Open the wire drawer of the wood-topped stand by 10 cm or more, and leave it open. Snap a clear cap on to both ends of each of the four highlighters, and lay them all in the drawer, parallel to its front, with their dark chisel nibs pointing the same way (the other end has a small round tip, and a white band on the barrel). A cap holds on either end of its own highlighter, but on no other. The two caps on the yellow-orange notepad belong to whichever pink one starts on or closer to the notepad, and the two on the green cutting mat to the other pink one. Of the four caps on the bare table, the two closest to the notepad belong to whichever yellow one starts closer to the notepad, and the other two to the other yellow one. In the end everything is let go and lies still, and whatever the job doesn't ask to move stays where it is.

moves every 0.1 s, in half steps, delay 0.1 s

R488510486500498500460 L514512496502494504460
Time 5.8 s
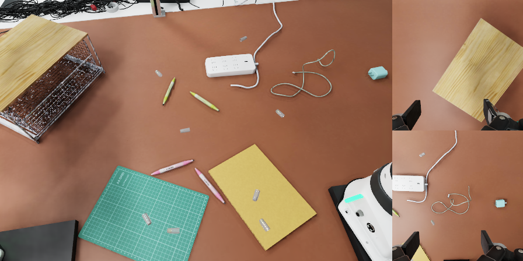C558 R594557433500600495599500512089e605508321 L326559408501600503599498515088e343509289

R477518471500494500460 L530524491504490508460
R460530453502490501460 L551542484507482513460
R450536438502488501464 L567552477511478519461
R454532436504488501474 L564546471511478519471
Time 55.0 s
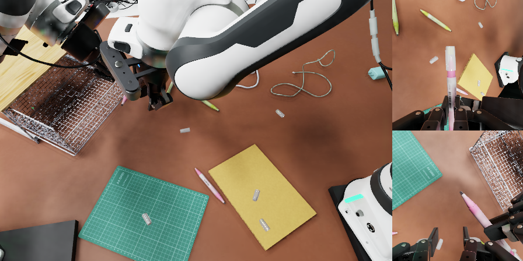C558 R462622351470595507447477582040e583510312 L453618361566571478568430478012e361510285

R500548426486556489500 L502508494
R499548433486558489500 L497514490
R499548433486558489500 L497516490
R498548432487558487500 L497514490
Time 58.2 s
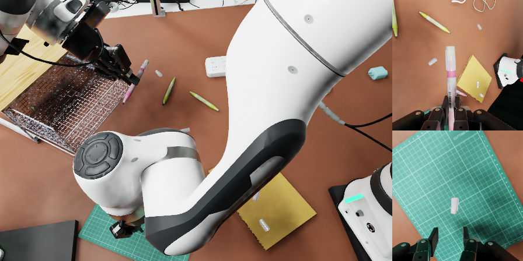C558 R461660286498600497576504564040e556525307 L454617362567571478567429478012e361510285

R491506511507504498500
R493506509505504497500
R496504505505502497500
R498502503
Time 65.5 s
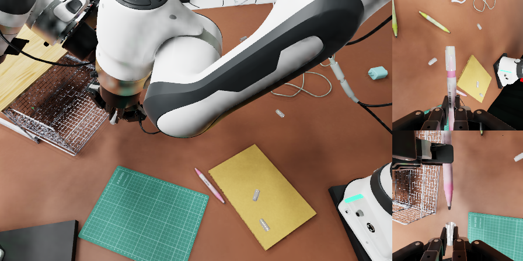C558 R444618337461591515586541471013e575513309 L454617362567571478567429478012e361510285

R508490509
R505490504
R504490501
R504490501
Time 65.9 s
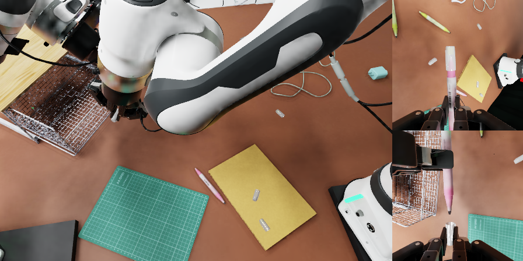C558 R445618339461591515586541471013e575513309 L454617362567571478567429478012e361510285

R504490501
R504492501
R504494501
R504498498
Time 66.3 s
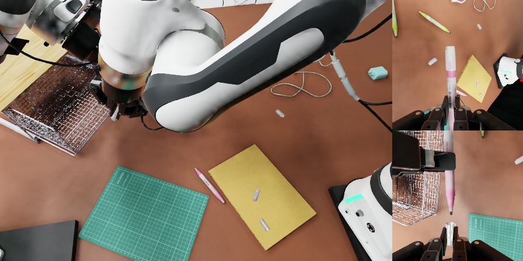C558 R445617339461591514586542472013e576513309 L454617362567571478567429478012e361510285

R502500497
hold
hold
hold
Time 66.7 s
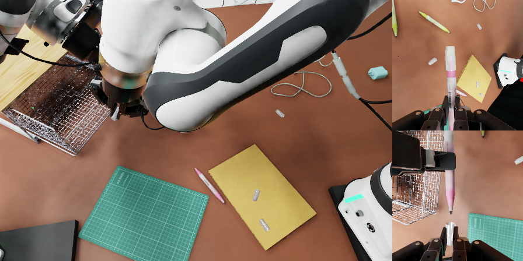C558 R445617339460591513586542472013e576512309 L454617362567571478567429478012e361510285

hold
hold
hold
R500502503
R503504505
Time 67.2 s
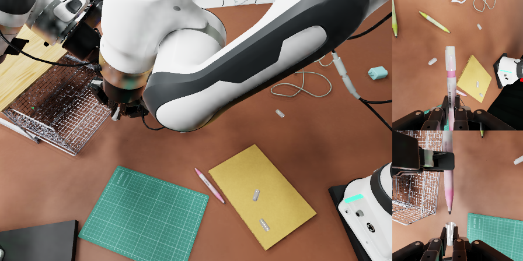C558 R445617339461591513587541472013e576512309 L454617362567571478567429478012e361510285

R504504508
R503504510
R502502507
R502502504
hold
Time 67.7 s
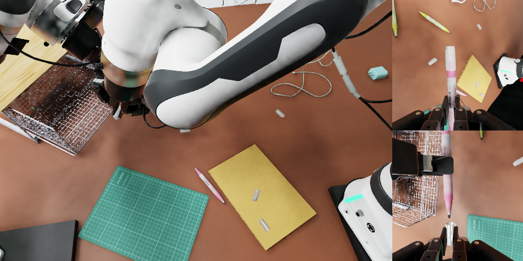C558 R446617340461591514587541472013e576512309 L454617362567571478567429478012e361510285

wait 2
R500500503
R499500507
R501500508
R501500511
R501500511
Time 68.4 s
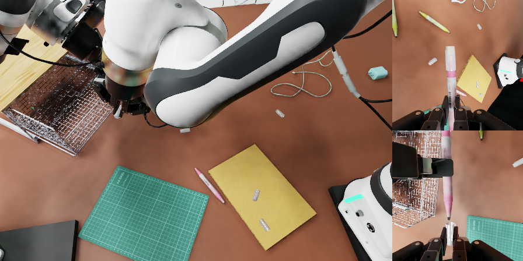C558 R446618341461591513587541472013e577512309 L454617362567571478567429478012e361510285

R501500511
R501500511
R502500514
R505500519
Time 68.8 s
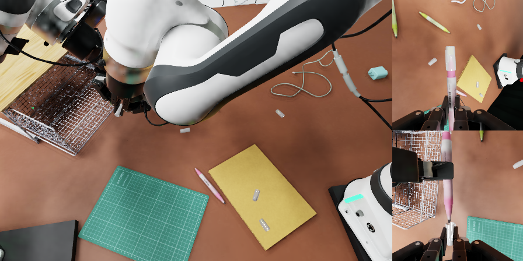C558 R446617342461591513587541472013e577512309 L454617362567571478567429478012e361510285

R507502523
R509504527
R510504529
R509504525
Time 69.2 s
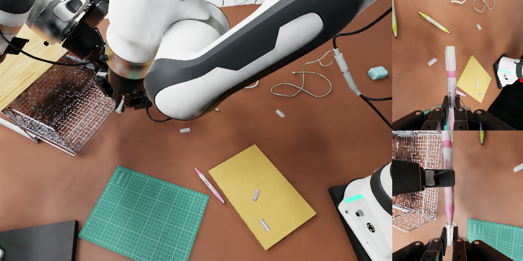C558 R447617344461591513587541472013e577512310 L454617362567571478567429478012e361510285

R507504523
R508504522 L498502493
R508504522 L496502489
R506504518 L496502489
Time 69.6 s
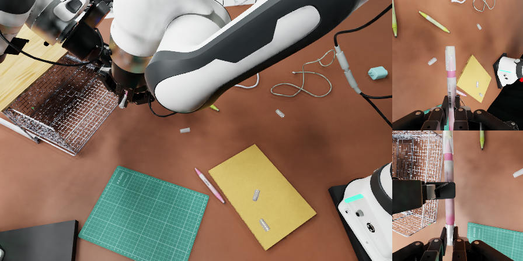C558 R448617348461591513587541472013e577512310 L454617362567571478567429479012e361510285

R506504518 L495502483
R509504525 L492500478
R510504529 L491500473
R511504531 L491500470
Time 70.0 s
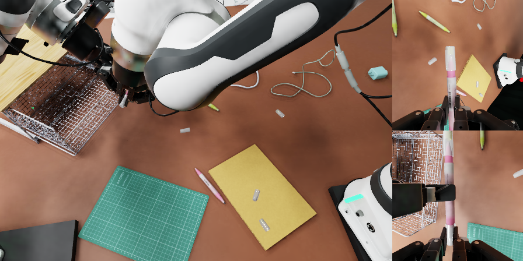C558 R448617348461591513587541472013e577512311 L454617362567571478567429479012e361510285

R510504529 L491502470
R510504529 L491502470
R509506530 L491502470
R511506531 L492502471
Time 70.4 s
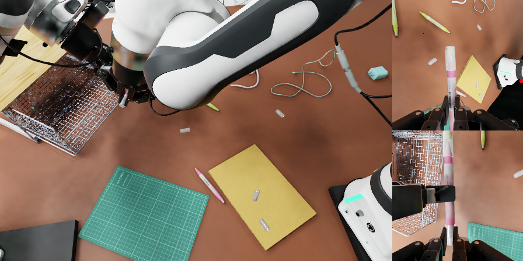C558 R448617348461591512587541473013e577512311 L454617362568571479567429479012e360510284

R511506531 L492502471
R511506531 L492502471
R511506531 L492502471
R511506531 L492502471
R510504526 L495504481
R509504520 L499504489
R510502516 L501504496
R509502512 L502504501
R509502512501504498528 L502504501
R509502512501504498528 L502504501
R509502512501504498527 L502504501
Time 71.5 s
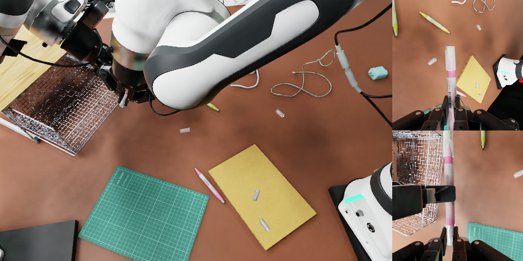C558 R448617348461591512587541473013e578512311 L454617362568570479567429479012e360510284

R505502509501504498518 L501504506
R503500505503502500509 L501504508
R503500502 L501502508
R503500502 L501502506
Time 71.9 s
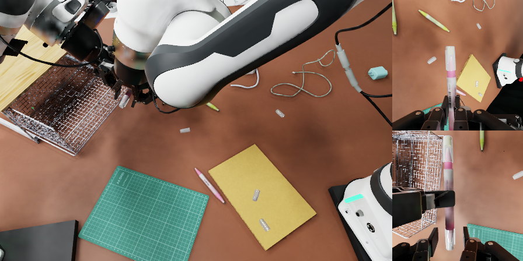C558 R449617349461591512587541473040e578512311 L454617361568570478567429479012e360510285

hold
hold
hold
hold
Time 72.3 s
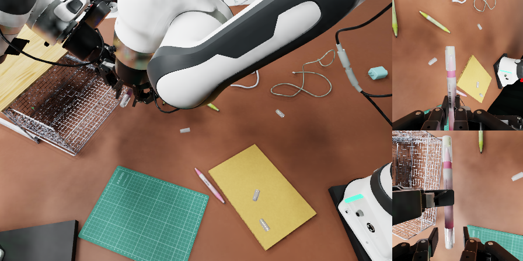C558 R450617350461591513587541472040e578512311 L454617362567571478568429479012e361510285

hold
R503482492
R510462487
R540458491493514499500
R571462495485526496500
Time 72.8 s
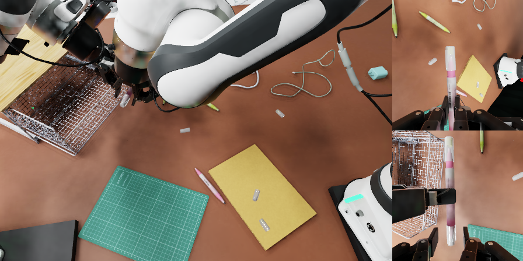C558 R450615349461591514586542472040e580511310 L454617362567571478567429478012e361510285

R568476498485524496500
R577498505484528498500 L484504500501500506490
R580518512482532496500 L469508504504500511490
R577528515482532496500 L462508506504500514490
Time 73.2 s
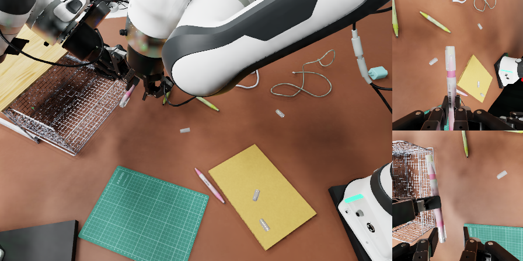C558 R459611350464592514582539459040e587509307 L453618362566572478568430477012e361510285

R581534520481534495500 L444510509508498519490
R582536522481536495500 L429512510510496526490
R575532521482534496500 L428510507511496524490
R575530521482534496500 L421510506512494527490
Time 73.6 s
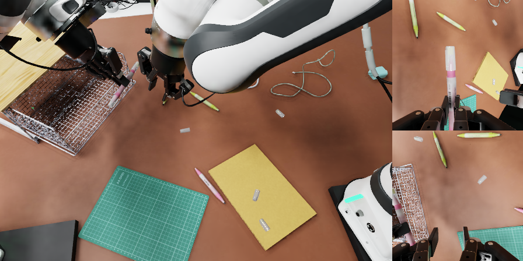C558 R471617354468594512575533442040e591507306 L444621365557580480575440472012e359509285

R575530521484536498500 L417512505513494528490
R574528520484534498500 L417514505513494528490
R575530521484536498500 L417514505516496528490
R575530521484536498500 L417514505516496528490
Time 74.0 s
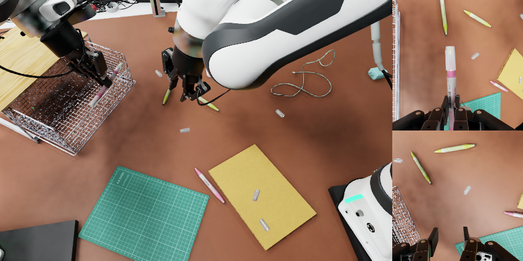C558 R482622358473596511564526428040e594507306 L431624367542590485583455467012e353508284

R572528521487536497500 L421514504516496528490
R571528523487536497500 L423512503516496528490
R573530524487538497500 L423514503516498528490
R569528522487536497500 L428512504516498525490
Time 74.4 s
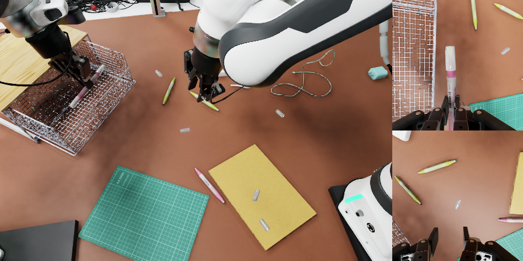C558 R493627361477597510550520416040e597506305 L416628370525596491589474463012e348508282

R571530523487536497500 L427514506517498526490
R573530524487538497500 L425516507517498526490
R570528525488536499500 L429516505517498526490
R571528526488538499500 L438530504517498526490
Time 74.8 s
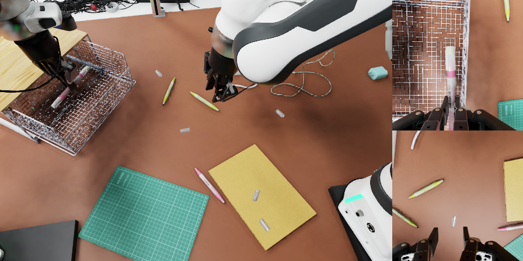C558 R505633365482598508534514407040e599506305 L402631372507600498591492460012e345508281

R571528526490538497500 L445544505519500528490
R566526526491536498500 L456552504517500526490
R567528528491538498500 L468570505517500526490
R569528529492538497500 L481586508518500529490
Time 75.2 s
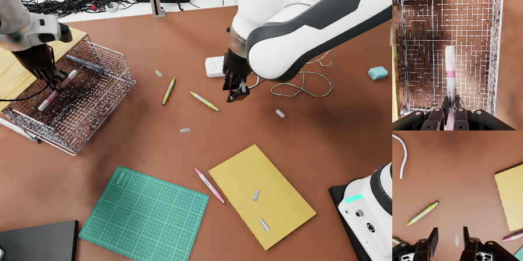C558 R516638369486599506517508402040e601506305 L391636374491600505590510458012e346508282

R566528529492538497500 L488592509516500531490
R569530532492538497500 L491596511516502531490
R572532534494540495500 L493596515516502531490
R565530534495536496500 L496584515515502527490
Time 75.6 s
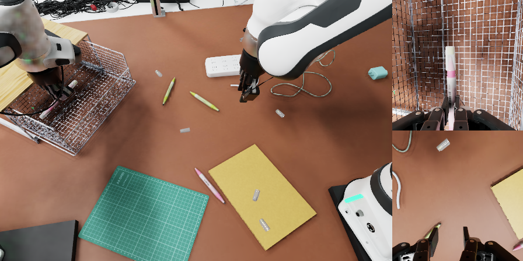C558 R526642371490599504500504400040e601506306 L386646374477597510587525458012e355509285

R567534535495538496500 L496574518512500520490e575530544
R570536537497538495500 L497564520510500513490e562530541
R564536538497536495500 L497552523509498507490
R567540541498536493500 L494546523507498501490
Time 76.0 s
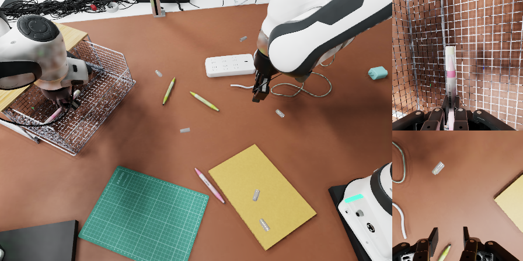C558 R539647375494600501479500402040e602506307 L382659375463592515582539458012e367513291

R566542542498536493500 L497542520507498498490
R557540540499532494500 L502534517505498497490
R551538538499530494500 L504528514505498497490
R542536533501526496500 L511522511505500497490
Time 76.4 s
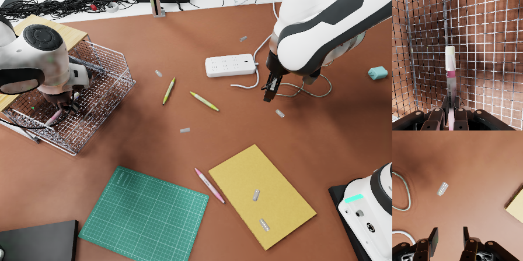C558 R549652379497600500462499408040e601506309 L379664377462591516581541459012e371516295

R536532531501522496500 L514518511505500497490
R527526527502516497500 L517514508504500495490
R520526526501512498500 L515510507505498494490
R516524525501510498500 L516508505505498494490
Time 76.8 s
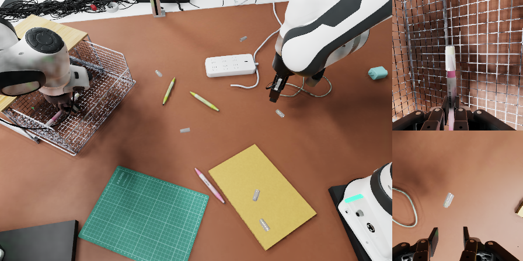C558 R555655381500600500452500412040e600507312 L378666378461591516581542458012e373517296

R514524524501510498500 L518506504505498494490
R513524523501508498500 L519506502504498495490
R510522523503506500500 L519506502504498495490
R505522522 L516506502
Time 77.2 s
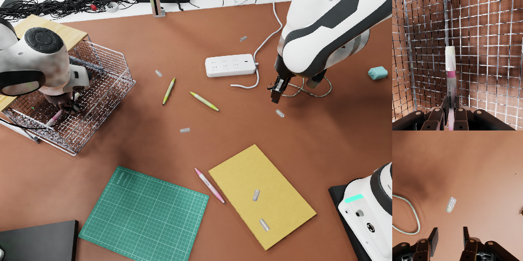C558 R557658381501600499448499415040e599507314 L379666379462591517581541459012e373517296

R502524520 L510506500
R501522518 L504504501
R499518517
R499514517
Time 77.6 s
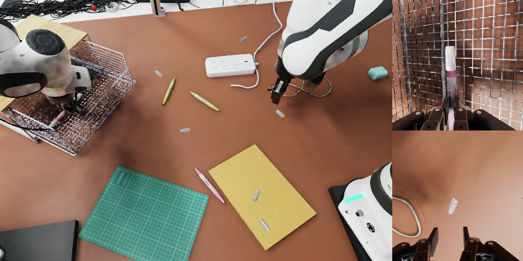C558 R558660382501600499447500415040e598508315 L380667379463591517582540460012e373517296

R499510517
R498508519
R498508519
R498508516
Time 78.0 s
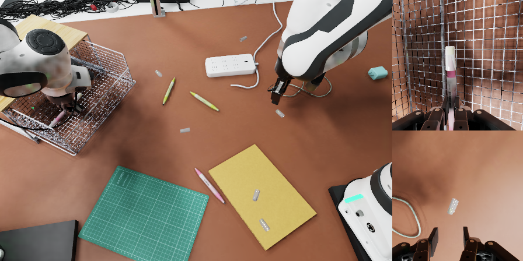C558 R558660382501600500447500415040e598508316 L380667379464591517582540460012e373517297

R496506512
R495502509
R495500506
R495498503
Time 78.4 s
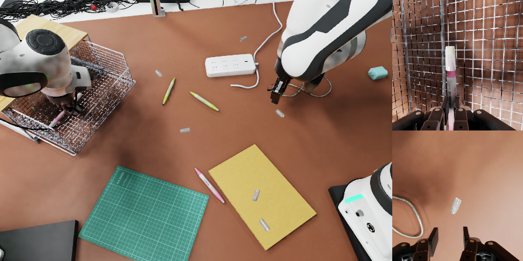C558 R558661384501600500446501416040e597508318 L380667379463591517582540460012e373517297

hold
hold
hold
hold
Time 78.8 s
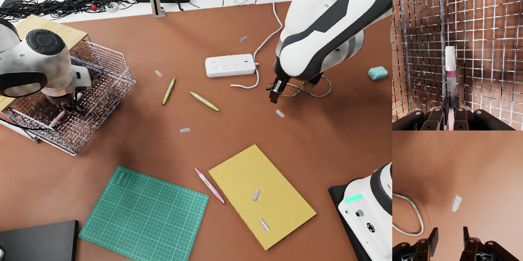C558 R557661384501600501447501415040e596508318 L380667379463591517582540460012e373517297

hold
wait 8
R510512487 L500500500500502500514
R520526478 L500500500500502500509
R529542470 L500500500500500500509
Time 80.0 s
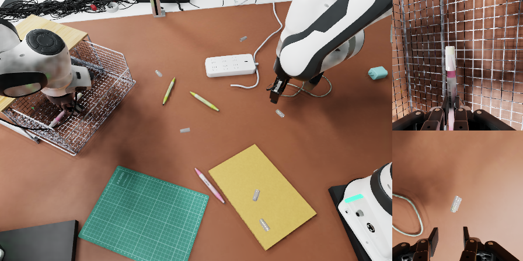C558 R558661384501600500447500415040e596508318 L380667379463591517582541460016e373517297

R529550470
R525550474
R517538485
R511534493
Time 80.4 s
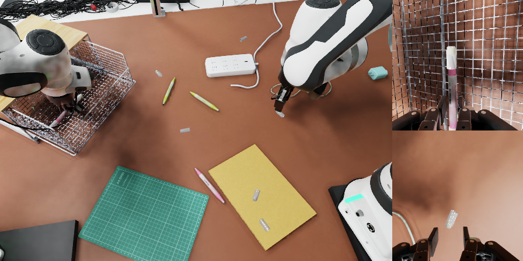C558 R562667379501600499447499415040e595509320 L380667379463591518582541460021e373517297

R506532499
R503532500
R502532501
R502526501
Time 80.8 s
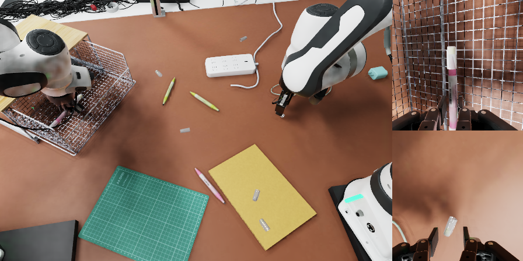C558 R563671378501600499447499415040e593510323 L380667379463591518582541460021e373517297

R500524503
R499524504
R499520504
R499520504
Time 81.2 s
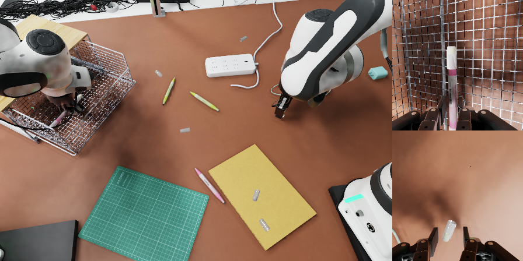C558 R563673377501600499447499415040e591511325 L380667379463591518582541460021e373517297

R498518506
R499514507
R498510509
R498508509
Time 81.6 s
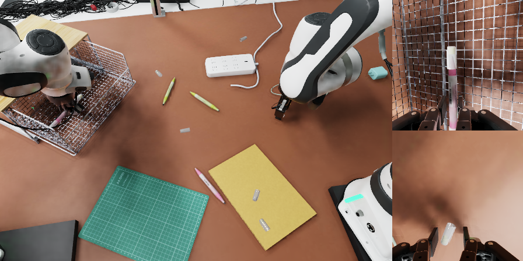C558 R563675377501600499447499415040e590512327 L380667379463591518582541460021e373517297

R495506509
R495506509
R498506506
R499506504
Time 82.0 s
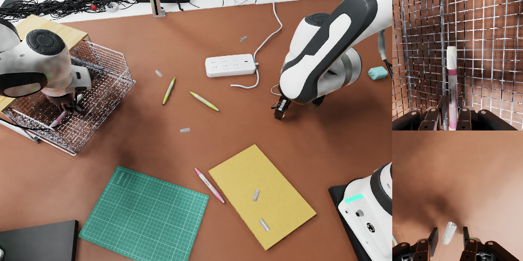C558 R563675378501600500447500415040e590512327 L380667379463591518582541460021e373517297

R500504503
hold
hold
hold
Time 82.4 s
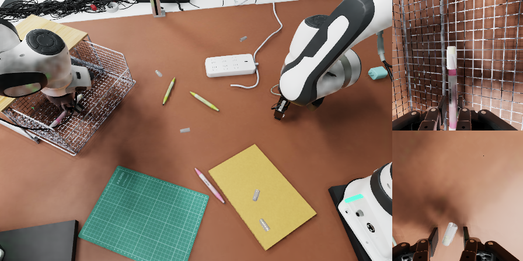C558 R563676378501600500447501415040e589513328 L380667379463591517582540460021e373517297

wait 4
R498498499498500499460 L509484495
R498498499498500499460 L519468489
R500478497498500499463 L534438483501494496500
R500458497498500499473 L545410475503486492500
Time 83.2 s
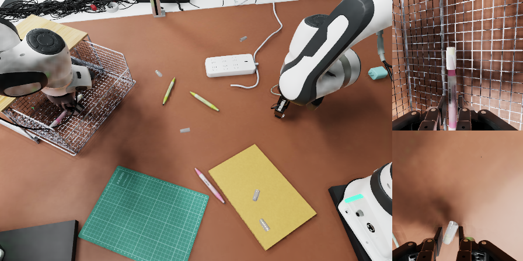C558 R563676379500600501447501415023e590513328 L381666379464591518582540460021e372517296

R494422501503492502483 L548378472504476488519
R488390503508484506487 L546356468505468484519
R463378511514470511487 L557352473505462478516
R446380516516460512487 L567356477506460477506
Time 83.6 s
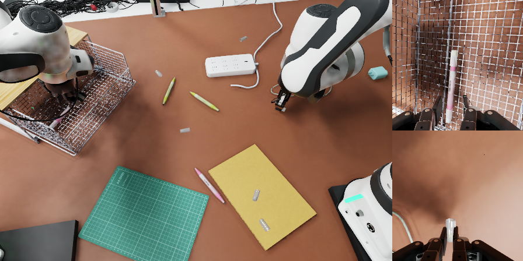C558 R561668382499600503451502413013e593510323 L388651377466593516588537472037e364512289

R447402509515456510490 L581400485503464480500
R453426504512458507490 L590444492502468484500
R459444503511462506490 L595480499501470488500
R474464500506474502490 L567500502501478496500
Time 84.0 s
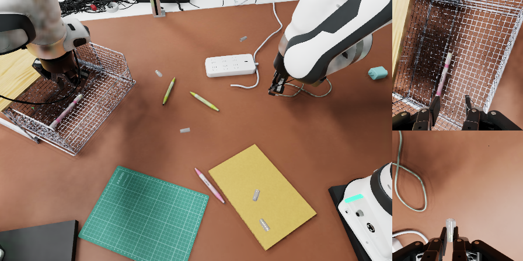C558 R552655386492599511470508405013e600507312 L401636375476596513596525489039e357509283

R476470501506474502490 L568512511501478498500
R473470505506472502490 L574518516502476497500
R469466506507468501490 L586520520502474494500
R476470504506476502490 L568516518501480498500
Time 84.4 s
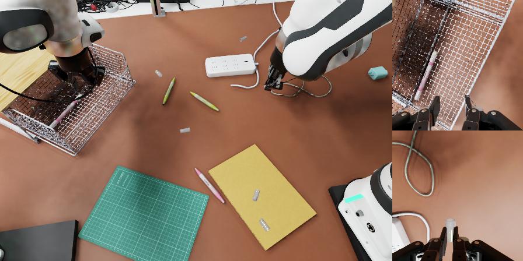C558 R548651387489598514484512402013e601506310 L412637375479597510598521501039e362510285

R476470504506474502490 L572516521502480497500
R479472504507472501490 L577518522501476496500
R475470506507468501490 L589518522501474493500
R480474502504476501490 L569516519500480497500
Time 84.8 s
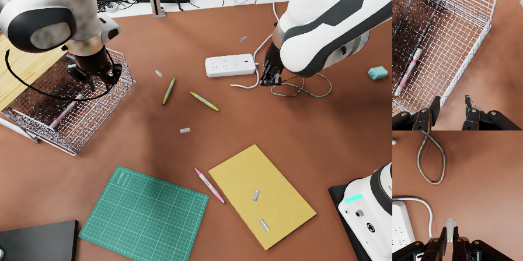C558 R545648389487598516497516401013e601506310 L423639377483598508598516512039e370513288

R480474502506474499490 L572518521500480497500
R480474502506472499490 L578518521500476497500
R478472503508468499490 L589520522499472494500e557538535
R483478499506476499490 L568516518500480497500e543532529
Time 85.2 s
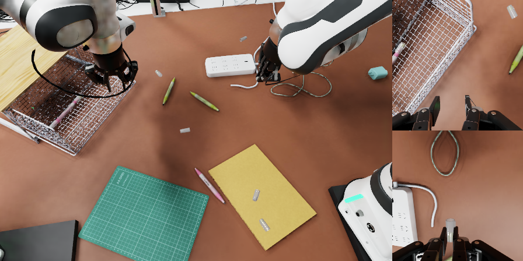C558 R542645391485597518511520403013e602506309 L434641378486599507597512522039e377517290

R484478500506474499490 L571520520500480497500
R484478500507472498490 L574520523498476496500
R482476504507468498490 L585520524497472495500
R484478500506476499490 L567518522497478498500
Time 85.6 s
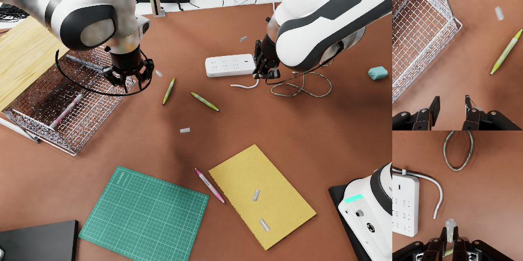C558 R539643392483597519524523406013e602506309 L445642380490599505594508533039e383521293

R484478500507474498490 L570522525497478498500
R486480499507470498490 L575524524498476496500
R484478500508466496490 L587524525497472495500
R488480499507474498490 L567520522498478496500
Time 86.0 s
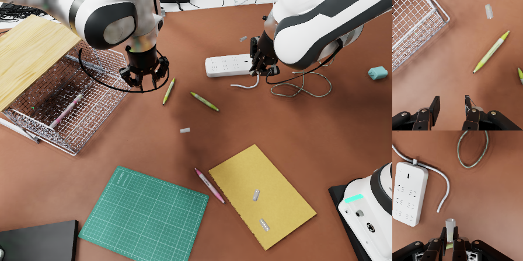C558 R537641393482596520536526410013e602506309 L455644381492600503591506542039e389525296

R487480500507474498490 L573522524497478498500
R487480500508472496490 L577524525495476496500
R486478502509468495490 L589524527495472493500
R490482500508474496490 L570522525498480496500
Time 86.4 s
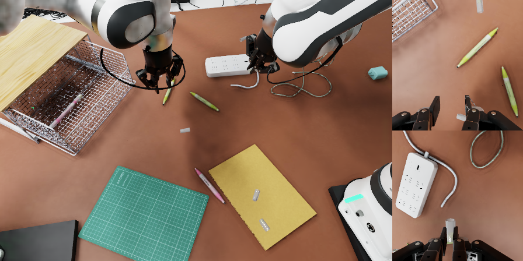C558 R534639395480596522550529418013e602506309 L468646383496600501585503553039e395532299

R492484501507476498490 L571524526497478498500
R493484499507476498490 L577526525495476496500
R493484499507478498490 L581524526494474495500
R492486497504484498490 L590526528495474493500
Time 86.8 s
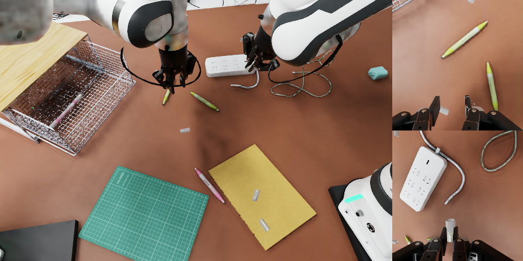C558 R533638395479595523560531426013e602506309 L478648384499600499578501562039e401539302

R495488496503490500490 L587528528494474495500
R497490495 L573526527495478496500
R499492494 L566528526497480498500
R499492494 L556526526497482498500
